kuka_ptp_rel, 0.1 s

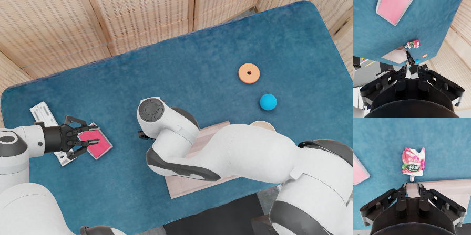R joints 24 30 14 -112 -10 140 2, 480 136 82, -1 0 -100, -3 -100 0, 32. L joints 18 16 12 -116 -48 92 -59, 499 332 240, 1 -83 -56, 90 -23 36, 30. Camera 250 125 1206, 24 -6 -97, -25 -97 0

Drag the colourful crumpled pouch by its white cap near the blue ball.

R: PTP_REL {A1 0.33, A2 1.68, A3 -0.40, A4 0.24, A5 -0.61, A6 1.37, A7 0.29}
L: PTP_REL {A1 0.64, A2 3.07, A3 0.20, A4 2.86, A5 -1.45, A6 -2.56, A7 -6.06}
L: GRIP(30.1)
